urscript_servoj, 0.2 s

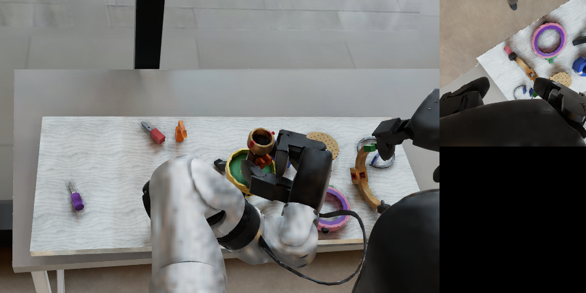R joints -50 -83 50 4 -12 -33 8, 303 -188 186, 0 -1 -100, 47 88 -1, 60, tips -24 63 126, -23 131 118, -53 60 56. L joints -82 14 -122 1 106 61 -77, 333 23 161, 72 67 -20, 67 -74 -5, 35, tips 3 60 128, 3 103 132, 42 40 58. Camera -135 202 780, 61 -16 -78, -8 -99 14
servoj([-0.8793, -1.4431, 0.8648, 0.0763, -0.2089, -0.5816, 0.1401]) # right
rq_move(95) # right
set_thumb([-0.024, 0.063, 0.126]) # right
set_index([-0.023, 0.131, 0.118]) # right
set_middle([-0.053, 0.060, 0.056]) # right
servoj([-1.4288, 0.2517, -2.1368, 0.0117, 1.8433, 1.0651, -1.3429]) # left
rq_move(159) # left
set_thumb([0.003, 0.060, 0.128]) # left
set_index([0.003, 0.103, 0.132]) # left
set_middle([0.042, 0.040, 0.058]) # left

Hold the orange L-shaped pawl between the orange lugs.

rq_move(80) # right
servoj([-1.4628, 0.2063, -2.1366, -0.0122, 1.8779, 1.0533, -1.4352]) # left
rq_move(135) # left
set_thumb([0.003, 0.059, 0.129]) # left
